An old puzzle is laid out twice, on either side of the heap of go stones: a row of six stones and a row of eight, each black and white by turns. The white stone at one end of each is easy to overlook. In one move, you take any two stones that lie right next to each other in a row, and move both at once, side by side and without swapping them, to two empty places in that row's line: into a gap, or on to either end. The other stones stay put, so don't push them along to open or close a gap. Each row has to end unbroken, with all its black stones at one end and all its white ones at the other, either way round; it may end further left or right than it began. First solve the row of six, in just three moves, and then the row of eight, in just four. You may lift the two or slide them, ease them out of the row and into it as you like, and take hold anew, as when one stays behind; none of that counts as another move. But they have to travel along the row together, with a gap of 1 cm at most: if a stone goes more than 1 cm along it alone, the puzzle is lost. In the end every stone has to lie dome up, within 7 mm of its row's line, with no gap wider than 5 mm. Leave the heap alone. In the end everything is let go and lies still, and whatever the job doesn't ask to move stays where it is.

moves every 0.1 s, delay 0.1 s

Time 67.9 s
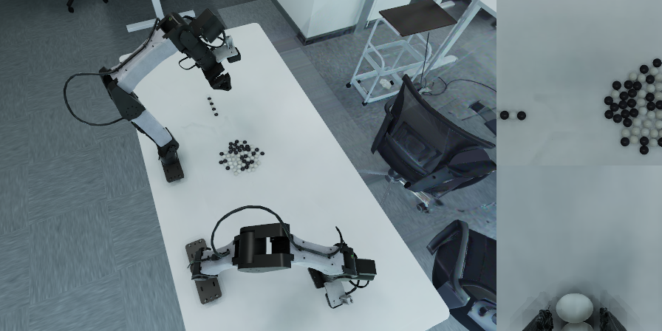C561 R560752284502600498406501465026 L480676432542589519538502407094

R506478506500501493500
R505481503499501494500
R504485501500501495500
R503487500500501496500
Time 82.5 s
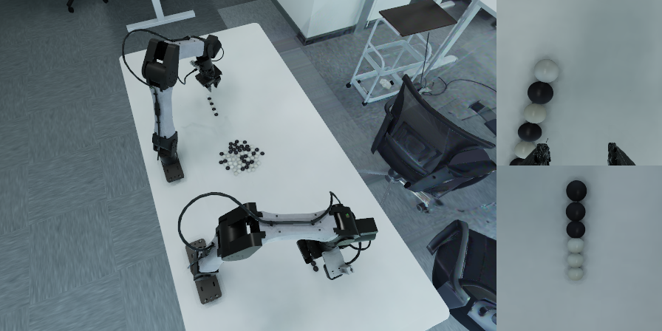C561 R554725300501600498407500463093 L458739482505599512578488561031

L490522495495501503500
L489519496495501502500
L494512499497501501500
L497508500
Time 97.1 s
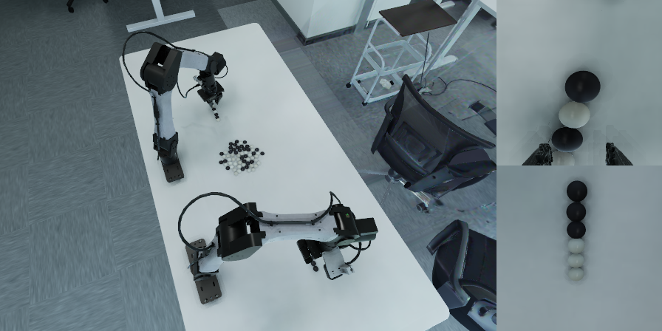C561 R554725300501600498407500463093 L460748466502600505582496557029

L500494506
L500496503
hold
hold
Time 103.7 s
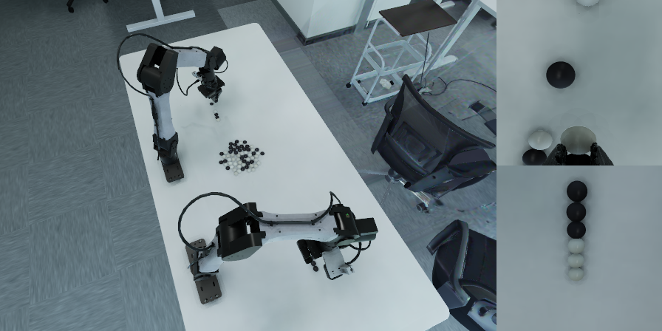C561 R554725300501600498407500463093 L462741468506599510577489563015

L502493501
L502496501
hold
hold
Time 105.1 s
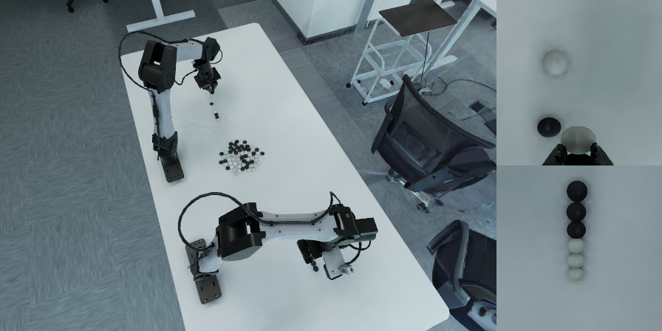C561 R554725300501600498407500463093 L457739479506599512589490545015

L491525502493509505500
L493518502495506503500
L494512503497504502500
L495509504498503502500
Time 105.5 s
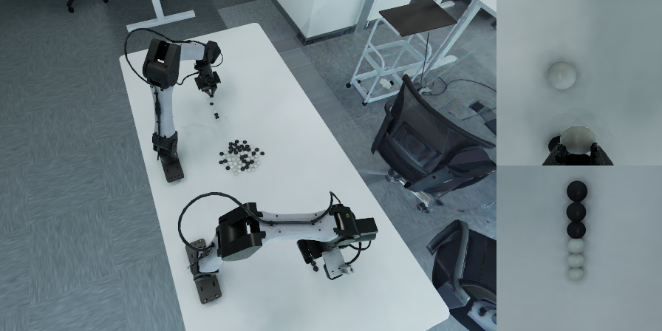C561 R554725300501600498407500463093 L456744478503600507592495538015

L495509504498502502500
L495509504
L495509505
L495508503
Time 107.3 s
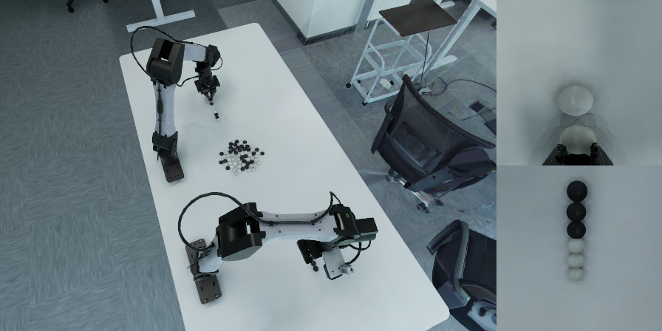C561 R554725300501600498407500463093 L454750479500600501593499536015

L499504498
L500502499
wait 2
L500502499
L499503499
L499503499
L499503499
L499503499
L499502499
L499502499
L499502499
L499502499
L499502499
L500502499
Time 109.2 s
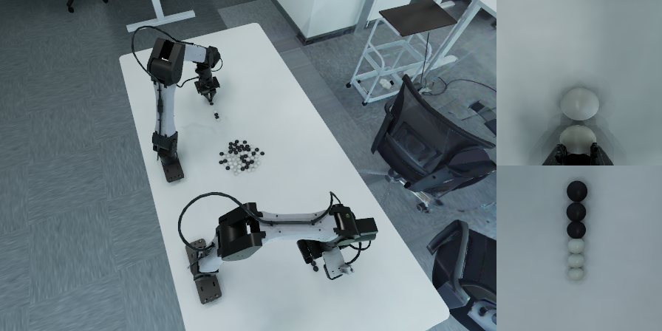C561 R554725300501600498407500463093 L454751478500600500593500536015

L500500499499499500516
L500500500499500500510
hold
L502491503502500499500
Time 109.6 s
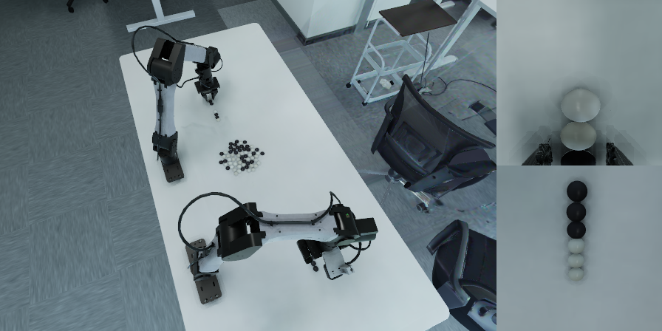C561 R554725300501600498407500463093 L454752478499600499593501536030

L503482505505500498500
L504472508508499496500
L504462511511498495500
L508457503512496494500
L512458493512495494500
L515471479508492494500
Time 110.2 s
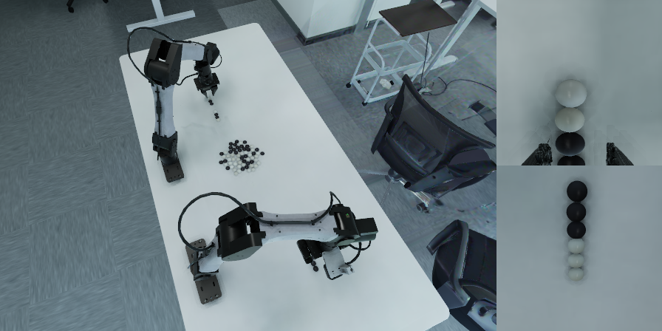C561 R554725300501600498407500463093 L454745479502600506593496537030

L519482470506491494500
L520488468505489494500
L521488468505488494500
L520488473505488493500
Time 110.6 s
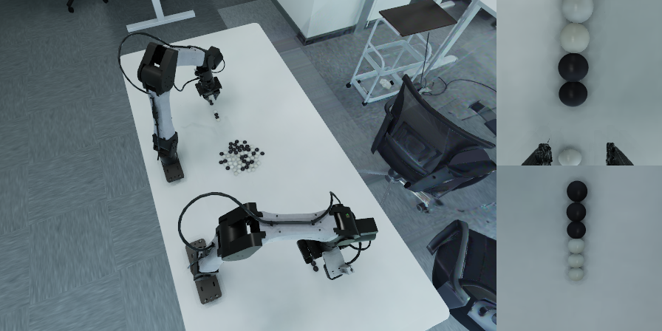C561 R554725300501600498407500463093 L458743467503600507591494541030

L519490475504488494500
L513498481502489496500
L510505484500490498500
L505507491499492499500
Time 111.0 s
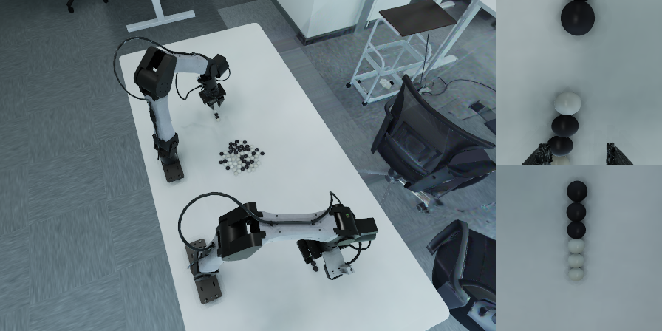C561 R554725300501600498407500463093 L463744458504600507588493547030

L503508496499494500500
L502505499499496500500
L502504499500497500500
L502501500
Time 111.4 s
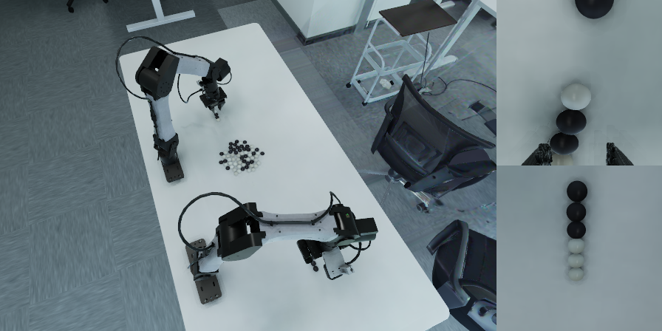C561 R554725300501600498407500463093 L463746456503600505586495550030

L502499500501498499500
L502499500
L502499500
L502499500
hold
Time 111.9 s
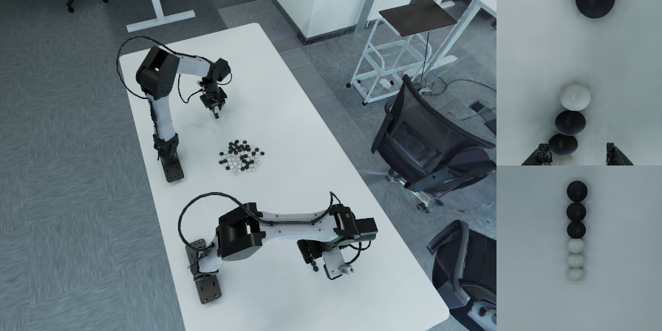C561 R554725300501600498407500463093 L464746456503600505586495551030

hold
hold
hold
L500503499499505500500
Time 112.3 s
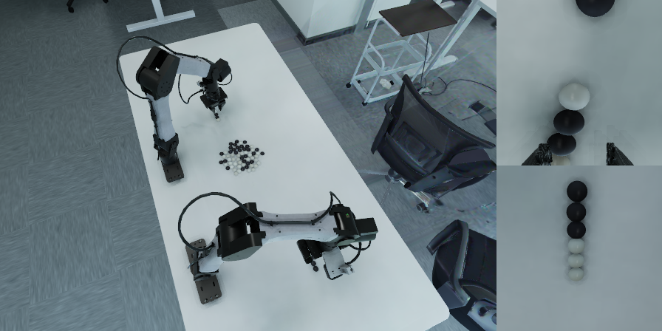C561 R554725300501600498407500463093 L464746456503600505585495552030

L499507497498510502500
L498511495497512503500
L498514494495512504500
L497515494495510504500
L497513495496507503500
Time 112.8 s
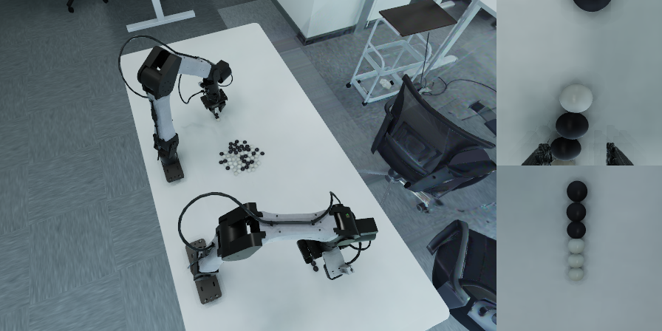C561 R554725300501600498407500463094 L464749455502600503588497547030

L498509496497505502500
L498508497497505502500
L498507497497504502500
L498506498498504501500
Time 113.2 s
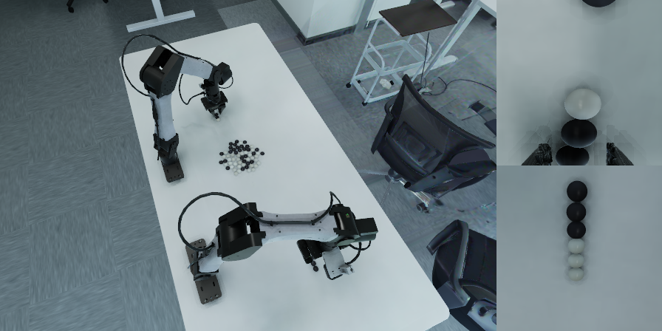C561 R554725300501600498407500463094 L463751454500600501590500545030

L499504498498504501500
L499504498498504501500
L499504498498503501500
L499504498498503501500
L499503499498503501500
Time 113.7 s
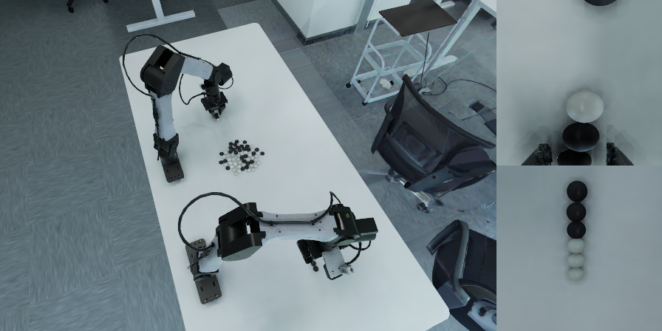C561 R554725300501600498407500463094 L463751454500600500590500543030

hold
hold
hold
hold
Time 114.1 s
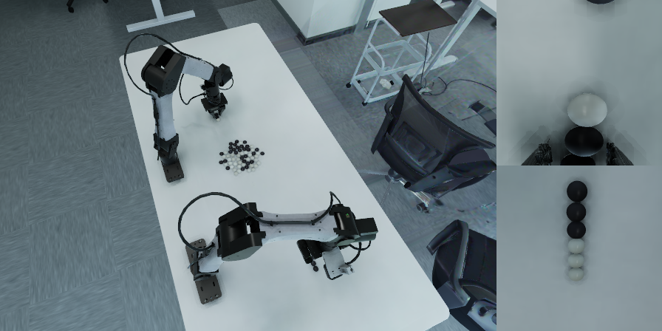C561 R554725300501600498407500463094 L463752454499600499591501541030

L500499500500499500481
L500499500500499500481
L500499500500499500490
hold
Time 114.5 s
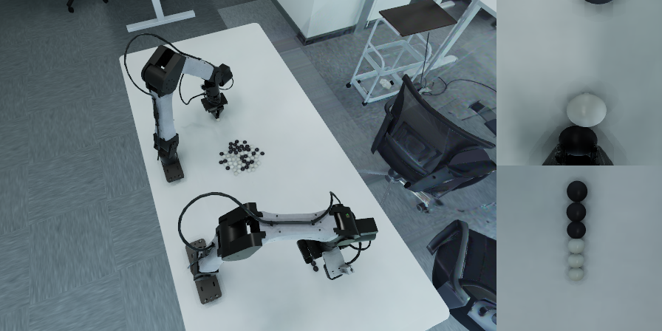C561 R554725300501600498407500463094 L463752454499600499591501541015

L502492502502499498500
L504485505504499496500
L508474507508500494507
L512464508511500491500
L513458509512500490500
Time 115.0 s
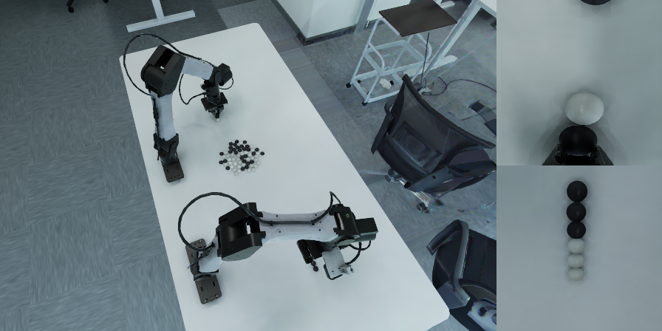C561 R554725300501600498407500463094 L463750454500600501591499541015

L513461507512499491500
L509473503508499494500
L507482502505499495500
L504487502504498496500
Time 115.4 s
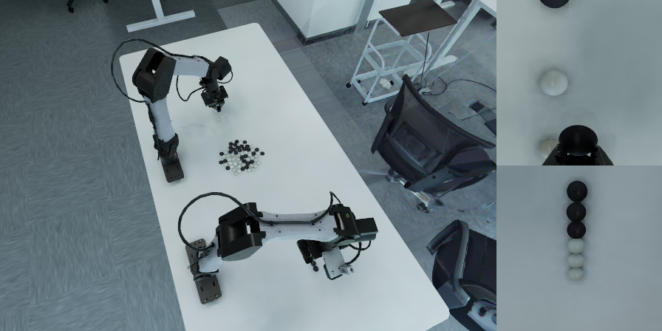C561 R554725300501600498407500463094 L466743456507599509591490539015

L504488503503498497500
L504488503503498497500
L504488503503498497500
L504488503503498497500
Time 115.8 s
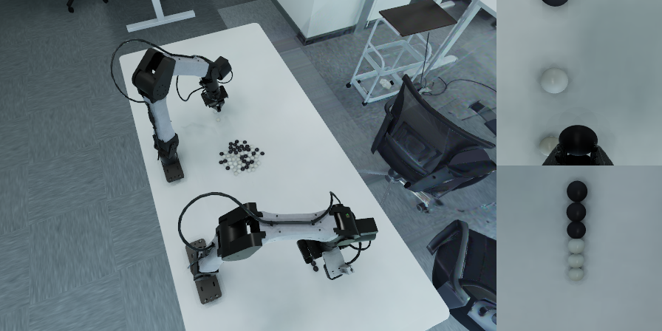C561 R554725300501600498407500463094 L466742456507599510591490540015

L504490503503499497500
L503495502
L502499501
hold
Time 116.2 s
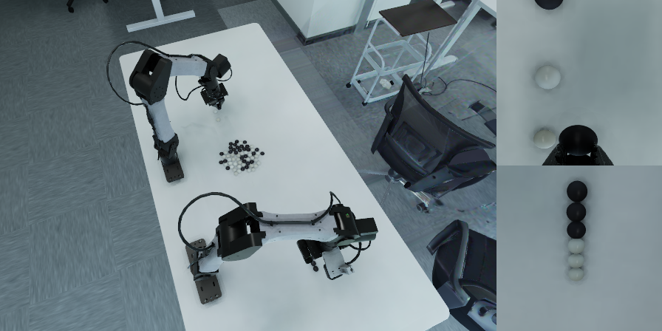C561 R554725300501600498407500463094 L467739456509599512590487541015

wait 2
L498500507
L495499514501501500500
L490500522501502501500
L486502526500503503500
L482509525498505505500
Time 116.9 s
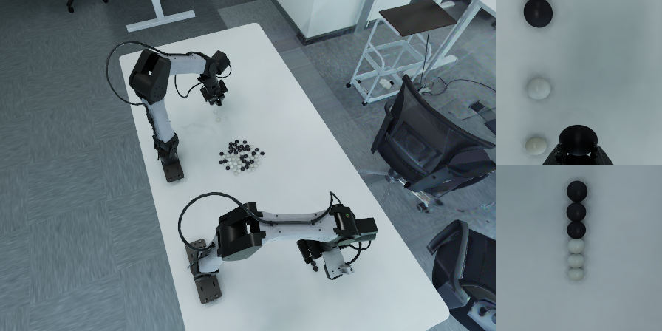C561 R554725300501600498407500463094 L466737461511598516590484541015

L482515521496506506500
L482523512493507507500
L484528506491506507500
L487529499490505507500
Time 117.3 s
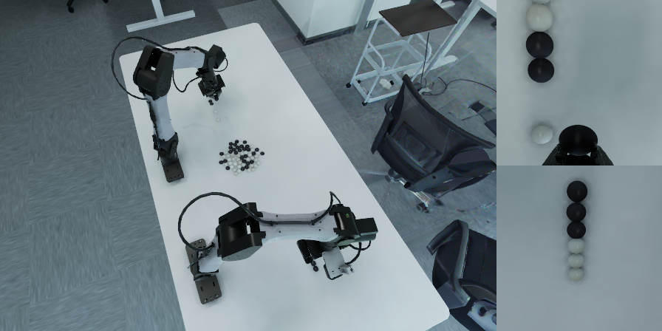C561 R554725300501600498407500463094 L463739468508599515591487539015

L489527495491504506500
L491519495493503505500
L492514496495503503500
L493511497495502503500
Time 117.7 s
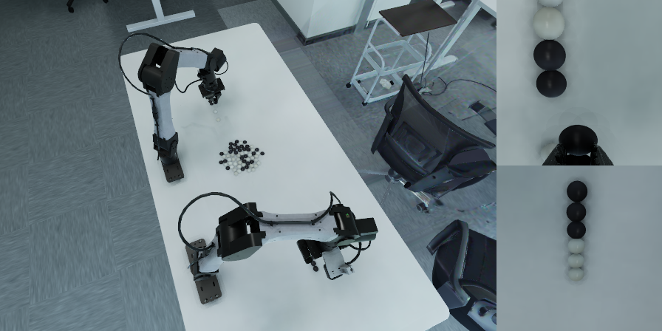C561 R554725300501600498407500463094 L461743468505599509592492538015

L493511497495502503500
L492511497496502503500
L492512496496502503500
L493510496496501503500
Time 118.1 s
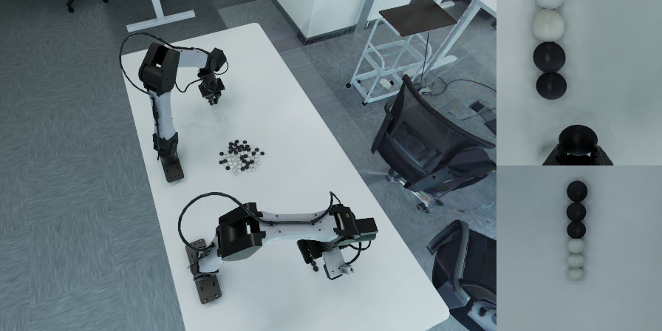C561 R554725300501600498407500463094 L461744468504600509593493537015

L495507496497501502500
L497504497
L498501498
L499501498
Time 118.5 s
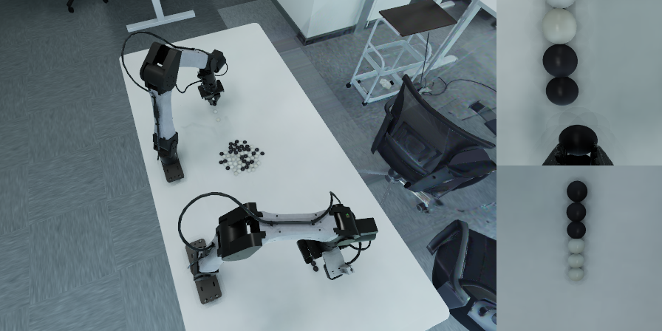C561 R554725300501600498407500463094 L460746468503600506593495536015

L499501498
L499501498
L499501498
L499501498
L499501498
L499501498
L499501498
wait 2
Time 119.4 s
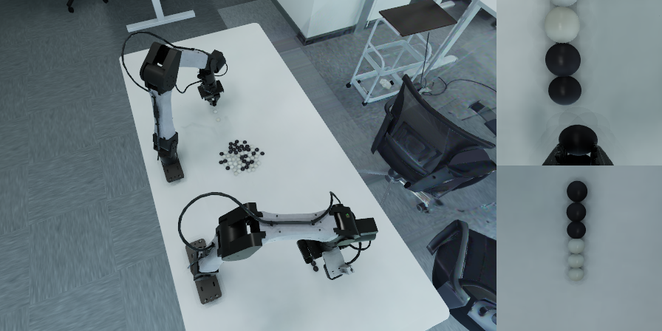C561 R554725300501600498407500463094 L460746467503600505593496536015

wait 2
L499503500499500500500
L498506499498500501500
L498510498497500502500
L497513497496500502500
L497513497496500502500
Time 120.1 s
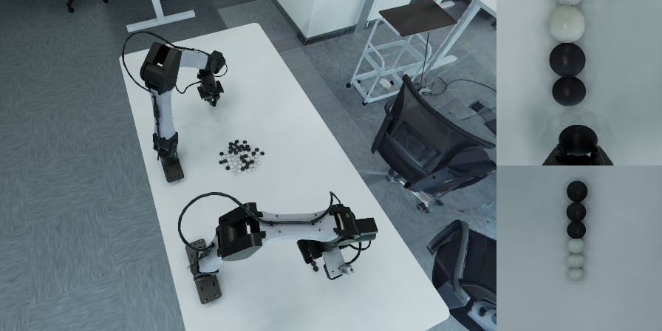C561 R554725300501600498407500463094 L459747467502600504593497536015

L498511497496500502500
L498509498497500502500
L498509498497500502500
L499506499
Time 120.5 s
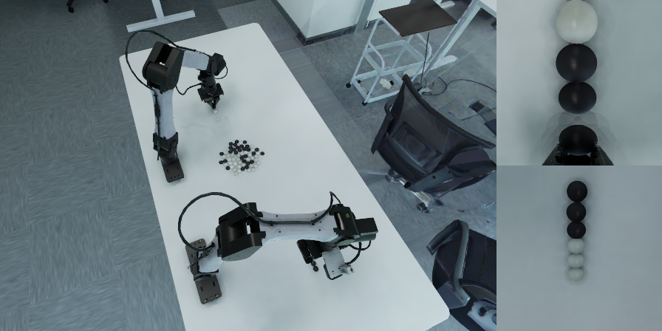C561 R554725300501600498407500463094 L459750466500600501593499536015

L499504499
L500503500
L500503500
L500503500
hold
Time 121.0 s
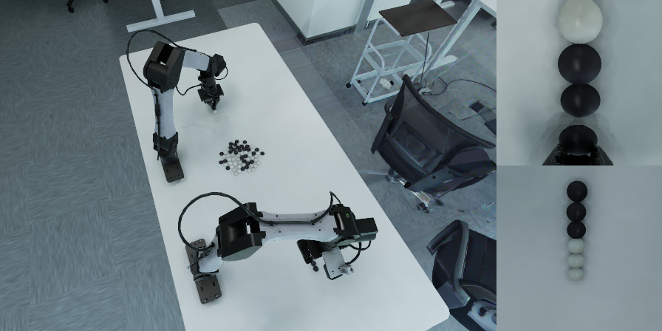C561 R554725300501600498407500463094 L458751466500600500593500536015

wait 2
L501498502
L501498502
L501498502
L501498503
L502498503
L501499502
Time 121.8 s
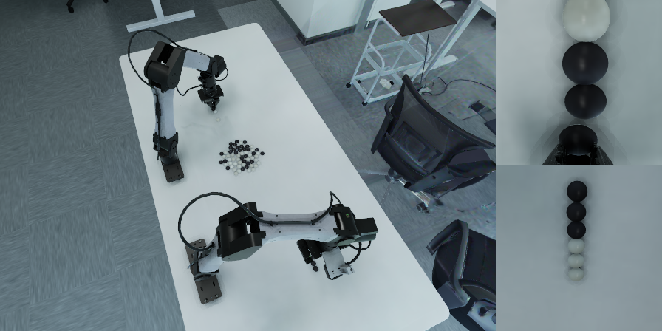C561 R554725300501600498407500463094 L458751465499600499593501536014

hold
hold
L500500500500500500514
L500500500500500499512
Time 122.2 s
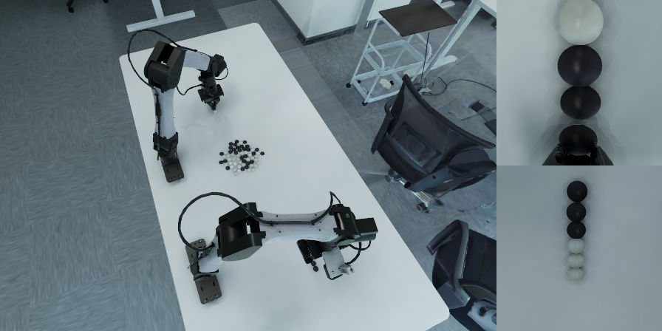C561 R554725300501600498407500463094 L458751466499600499593501536017

L500500500500500499506
hold
L502492502503501499500
L503485504505501497500
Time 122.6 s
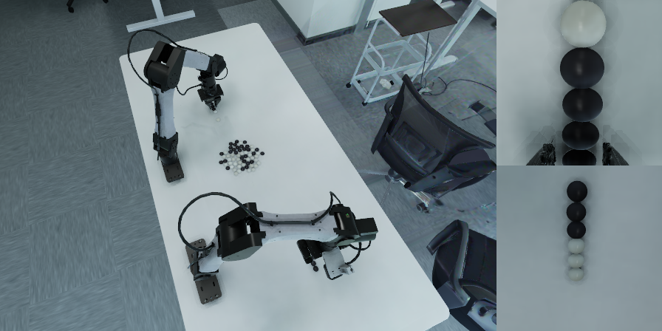C561 R554725300501600498407500463094 L458751466499600499593501537026

L505475507509501496500
L506465510512501494500
L503462518512502494500
L499466524511503495500
L494477531507503497500
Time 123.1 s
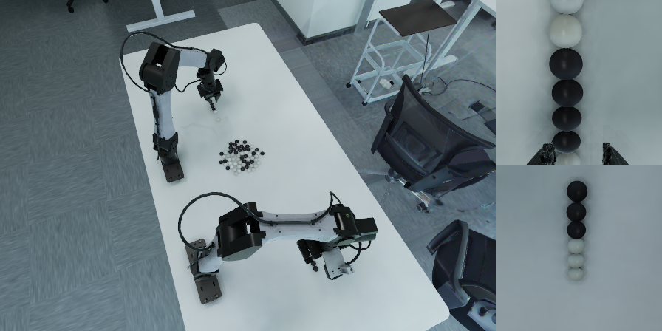C561 R554725300501600498407500463094 L459744469503600507593494536026

L491483535505504499500
L490492534502504501500
L489502529499505502500
L490513518496505503500
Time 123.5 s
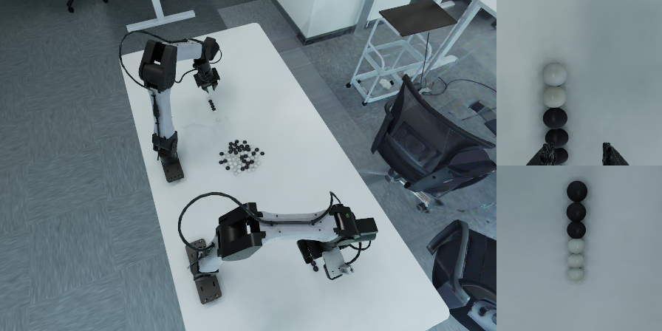C561 R554725300501600498407500463094 L456739481505599513593491535026

L491516511494504503500
L496516504495504503500
L498514500495503502500
L500507498498502501500
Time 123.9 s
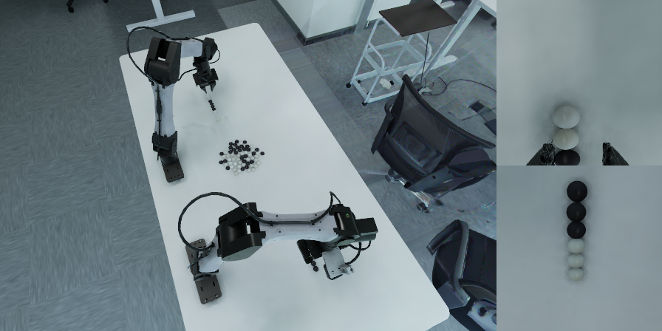C561 R554725300501600498407500463094 L453745484502600506594496533026

L500502500
hold
hold
hold
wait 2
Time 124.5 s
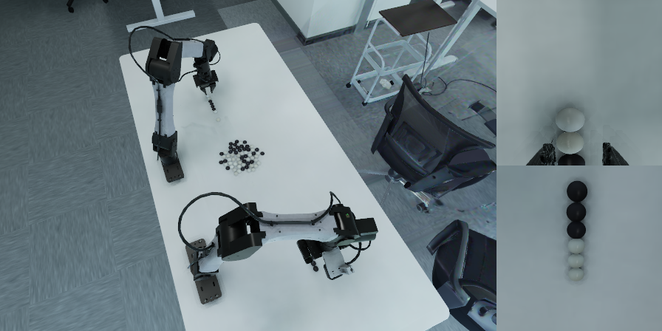C561 R554725300501600498407500463094 L453746484501600505595497532026

hold
hold
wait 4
L500504500499490500500
L500508499497480500500
